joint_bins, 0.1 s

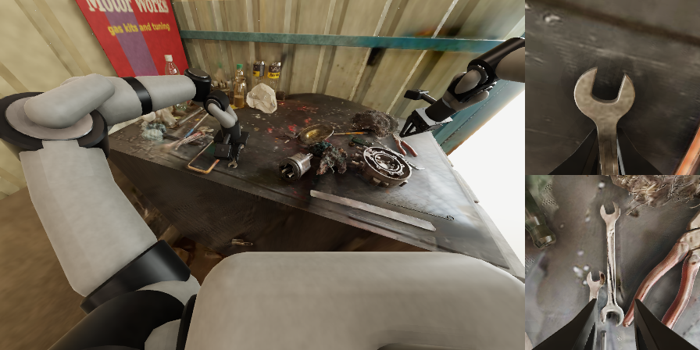R joints -87 50 -80 -48 59 46 -47, 559 -452 79, 36 11 -93, 31 -95 1, 24. L joints 53 156 79 -83 18 -71 -70, 500 156 15, -2 1 -100, 13 99 1, 11. Torso joints 640. Base. Camera 64 59 373, 70 0 -71, 0 -100 0

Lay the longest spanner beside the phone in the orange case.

134 124 130 132 128 126 130 73 124 129 122 124 122 130 142 0 128 128 128 128
